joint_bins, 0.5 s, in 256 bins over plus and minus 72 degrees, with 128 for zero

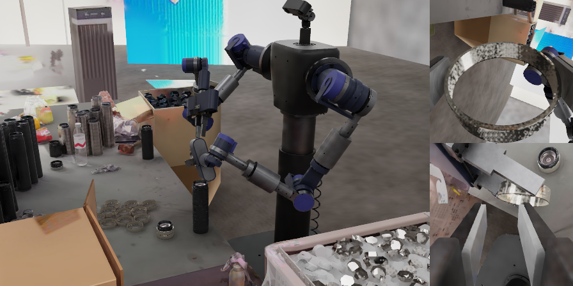R joints 142 -90 -106 -107 39 115 39, 390 -1 369, 26 56 -79, 43 -80 -42, 22. L joints 62 98 -86 -94 -62 88 -48, 423 30 279, -9 -94 -34, 20 -35 92, 68. Camera 939 1675 974, -32 -88 -34, -94 34 0

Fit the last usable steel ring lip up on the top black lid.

135 137 118 128 140 121 99 238 129 118 139 128 119 117 225 176
